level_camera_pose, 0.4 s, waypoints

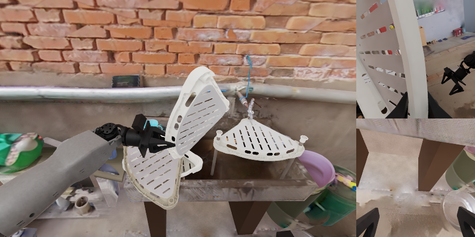R 352 736 242, 4 59 80, 99 -14 5, 89. L -15 385 406, 98 -2 -18, -17 28 -95, 19. Base. Camera 757, 0 59 81, 100 -1 0
R588684311504559580599486505089 L496596351598498482483528405019 B500500500

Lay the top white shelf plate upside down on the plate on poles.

L519595349593467488486497401000
